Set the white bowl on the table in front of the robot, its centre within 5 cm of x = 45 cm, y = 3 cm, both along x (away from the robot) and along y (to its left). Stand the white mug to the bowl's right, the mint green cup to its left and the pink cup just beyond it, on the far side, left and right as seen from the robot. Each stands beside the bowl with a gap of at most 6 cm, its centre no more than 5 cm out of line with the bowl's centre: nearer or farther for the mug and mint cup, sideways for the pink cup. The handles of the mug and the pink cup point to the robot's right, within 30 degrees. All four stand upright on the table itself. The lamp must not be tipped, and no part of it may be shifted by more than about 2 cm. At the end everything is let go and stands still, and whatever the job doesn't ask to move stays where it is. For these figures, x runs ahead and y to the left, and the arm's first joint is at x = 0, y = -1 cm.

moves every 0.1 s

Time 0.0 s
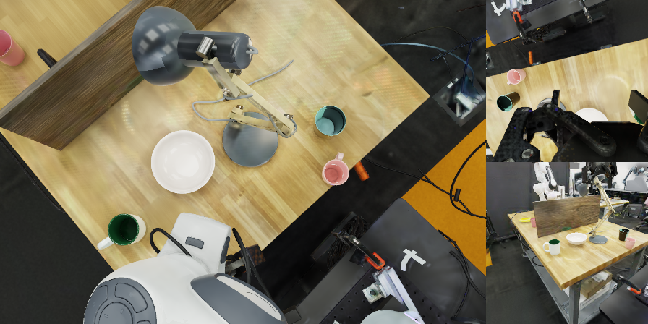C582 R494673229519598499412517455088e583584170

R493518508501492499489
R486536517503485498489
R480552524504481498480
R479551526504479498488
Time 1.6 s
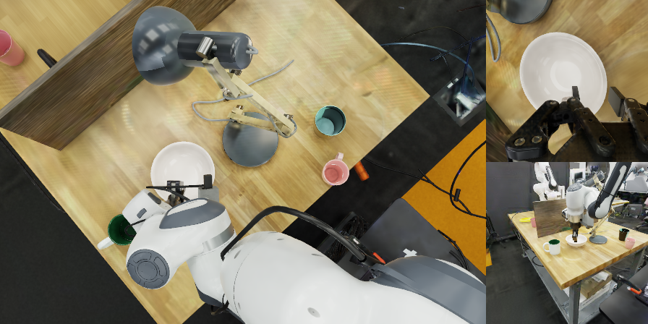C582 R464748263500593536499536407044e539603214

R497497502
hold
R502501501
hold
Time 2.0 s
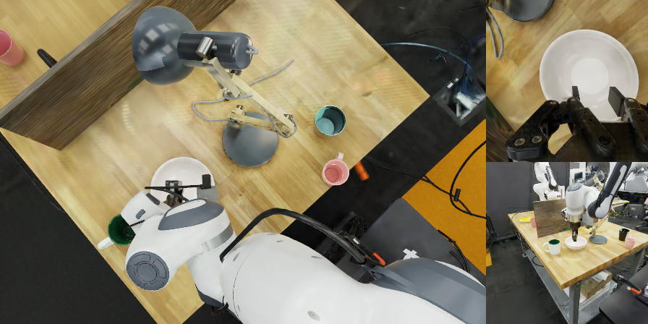C582 R464747263500593537499537407044e539603213

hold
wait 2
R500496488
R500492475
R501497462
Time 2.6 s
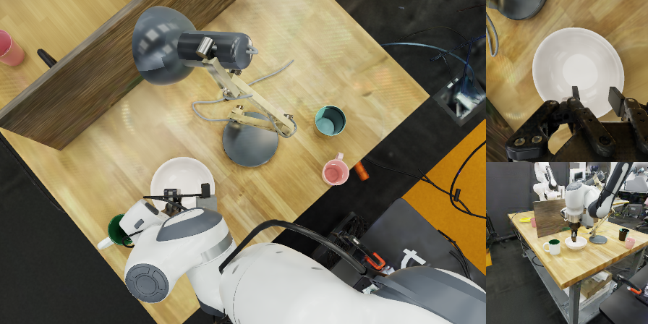C582 R463746259499593537500537407044e539602211

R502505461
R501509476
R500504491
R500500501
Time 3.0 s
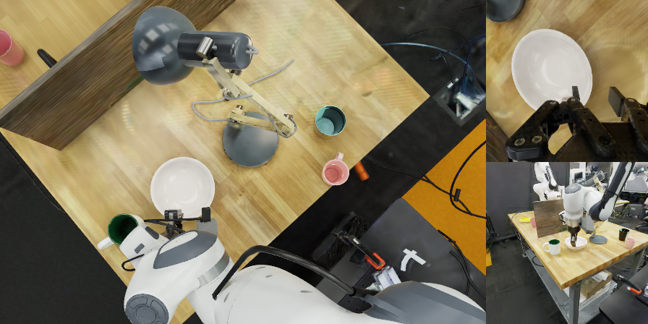C582 R464748248500593537499537407044e538601208

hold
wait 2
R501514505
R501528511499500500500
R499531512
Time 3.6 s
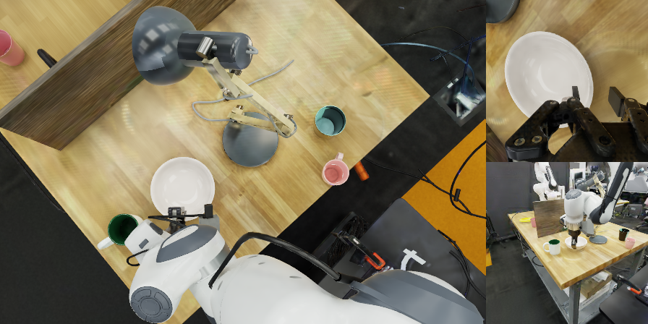C582 R465755250500593536499536407044e535605210

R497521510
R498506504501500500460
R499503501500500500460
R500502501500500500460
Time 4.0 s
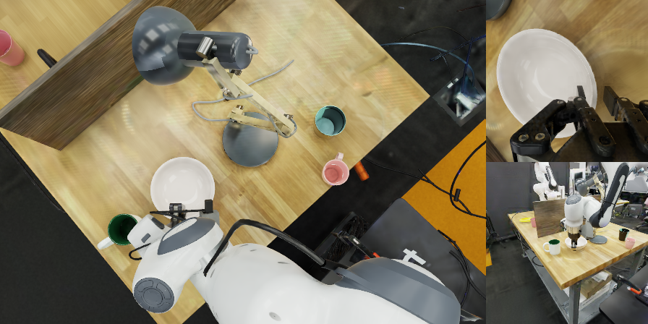C582 R464759252500593536499536407026e532608213

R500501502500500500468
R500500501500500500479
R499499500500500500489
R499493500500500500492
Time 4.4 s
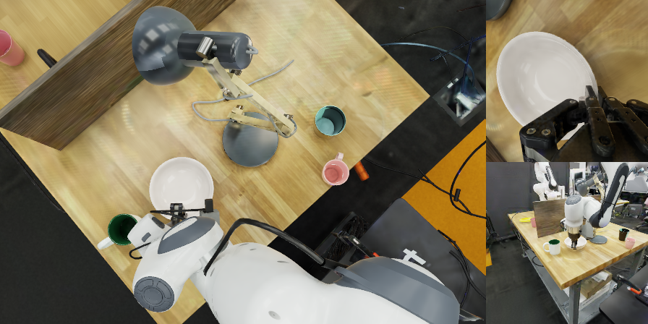C582 R464759252500593536499536407008e532608213

R499486500500500500492
R500477501500500500492
R502474500
R502481500
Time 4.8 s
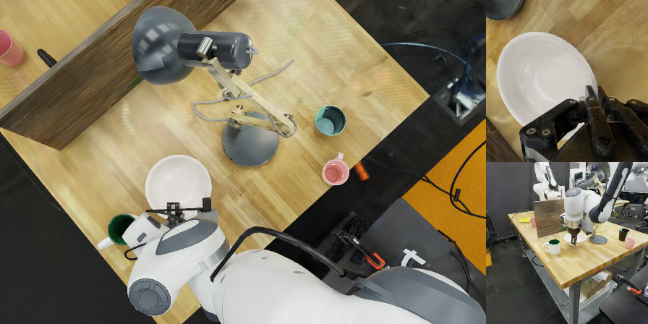C582 R464751252499593537499537407008e536604211

R502489499
R501497500
R501498501
R501498501
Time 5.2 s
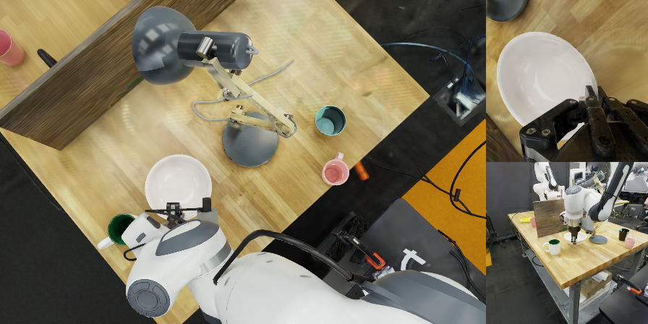C582 R464749252500593536499536407008e537603210

R501498500
hold
hold
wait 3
R520501486
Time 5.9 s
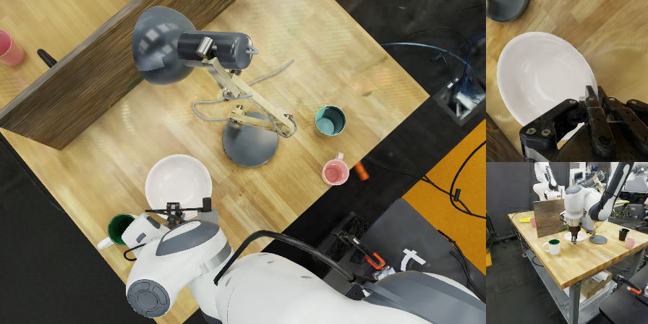C582 R465749251500593536499536407008e539601209

R541502473
R555502463
R553501466
R546508470
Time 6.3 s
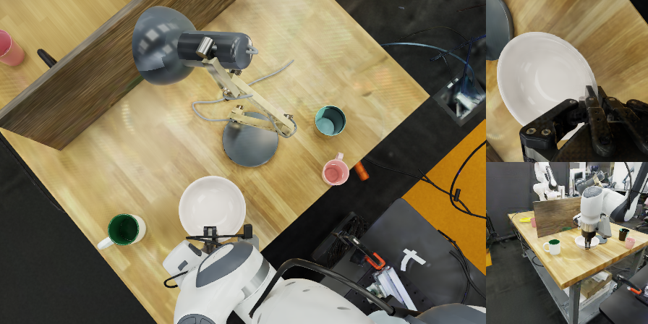C582 R484750239500593536500536407008e545595204

R543513471
R524517483
R509518494
R497514501
